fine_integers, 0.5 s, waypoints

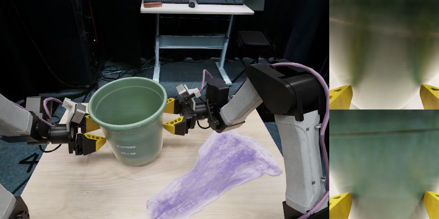R 330 -10 125, -23 97 -2, 97 23 -1, 75. L 283 176 104, 22 -96 -17, -96 -24 11, 70. Camera -168 9 563, 77 -3 -63, -2 -100 2
32970,-1022,12507,-10556,-13157,-10238,7486,28296,17601,10402,15569,-11038,11974,7046

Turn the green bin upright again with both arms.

31606,610,10107,-10381,-13462,-10390,7382,28683,16992,9402,14453,-12190,12740,7048
